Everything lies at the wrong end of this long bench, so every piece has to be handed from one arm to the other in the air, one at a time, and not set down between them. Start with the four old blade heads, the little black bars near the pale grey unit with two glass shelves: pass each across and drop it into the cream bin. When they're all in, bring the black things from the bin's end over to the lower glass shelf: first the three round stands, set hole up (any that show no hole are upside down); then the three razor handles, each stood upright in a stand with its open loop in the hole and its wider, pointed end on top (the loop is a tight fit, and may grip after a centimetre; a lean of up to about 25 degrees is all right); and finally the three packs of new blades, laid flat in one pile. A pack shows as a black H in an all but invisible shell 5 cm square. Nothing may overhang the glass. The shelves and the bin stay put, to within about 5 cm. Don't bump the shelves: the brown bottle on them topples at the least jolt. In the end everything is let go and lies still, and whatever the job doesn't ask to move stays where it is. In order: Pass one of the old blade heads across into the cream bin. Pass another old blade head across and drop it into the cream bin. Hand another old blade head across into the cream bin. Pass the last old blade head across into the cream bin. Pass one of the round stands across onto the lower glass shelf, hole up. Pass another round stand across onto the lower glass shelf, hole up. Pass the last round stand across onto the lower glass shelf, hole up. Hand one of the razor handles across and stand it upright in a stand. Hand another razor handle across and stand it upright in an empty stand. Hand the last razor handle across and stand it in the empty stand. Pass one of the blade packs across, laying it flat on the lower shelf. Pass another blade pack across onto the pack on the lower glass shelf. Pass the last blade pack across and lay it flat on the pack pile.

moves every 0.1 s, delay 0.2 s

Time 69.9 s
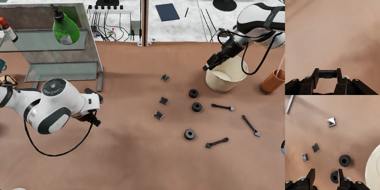C558 R581671394451587491574547548049e629564291 L446702336512599511582496442039e388554268

R464492492494500511500 L539470513505509492490
R463493493494501511500 L540469513505509492490
R462494493494501511500 L541469513506509492490
R463494493494501510500 L540470512506509492490
R459494491494500511500 L542472512506509492490
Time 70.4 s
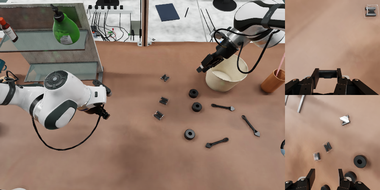C558 R571669388445582483569556545049e628565291 L460691343523596517575494434039e388554266

R455493490493500512500 L543473512505509492490
R451494488492500513500 L546477513506509492490
R450495488491500513500 L548482514506509492490
R450497488490500513500 L550489516506508493490
R450498488490500513500 L552497517506508493490
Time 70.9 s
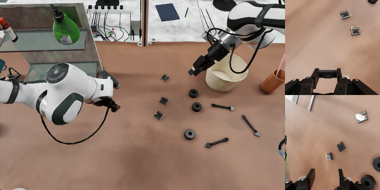C558 R560668383440576475564564542049e627566293 L472681348532592522568493427039e388554265

R451499488490500513500 L554503519506508494490
R451499489491500513500 L555506520506508494490
R451499489491500513500 L555508521506507494490
R450499489491501513500 L555508522506507494490
R452499489491501513500 L554507521506507494490
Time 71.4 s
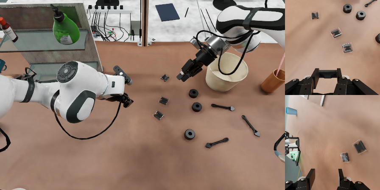C558 R545669375434565464556576534049e624571298 L489676354542586527561495421039e394557271

R455500490492501512500 L550507520506506494490
R463499494494502510500 L541507517505505495490
R468498497496502509500 L534507515504504496490
R472497499497503508500 L528506513503504497490
R475496500498503507500 L525505512503504498490
